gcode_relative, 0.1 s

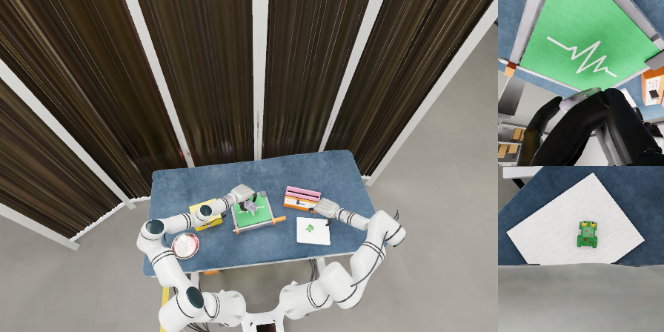R 366 -331 61, -28 30 -91, 73 68 0, 90, tips -24 77 129, -34 152 136, -30 86 77, -42 85 60, -61 80 54. L 438 6 145, -36 -36 -86, 70 -71 0, 46, tips 12 89 119, 34 127 143, 31 83 84, 45 84 68, 61 80 58. Camera -95 34 1296, 55 -3 -83, -10 -99 -3

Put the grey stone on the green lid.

T1 G91 G1 X-0.2 Y-6.4 Z-4.0 A0.0 B0.0 C0.0 S96.1
T2 G91 G1 X1.4 Y-1.4 Z-7.8 A0.2 B0.0 C-0.7 S29.7
